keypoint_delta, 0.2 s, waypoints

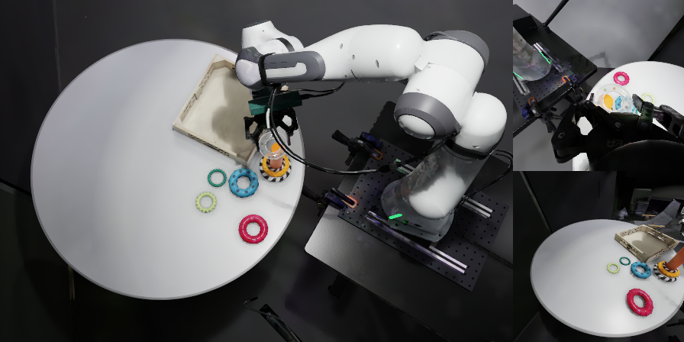R 49 1201 430, 15 70 -69, -98 -1 -21, 85. Camera 1419, 0 96 29, 100 0 0

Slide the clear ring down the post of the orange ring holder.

R518495503481500495511500505
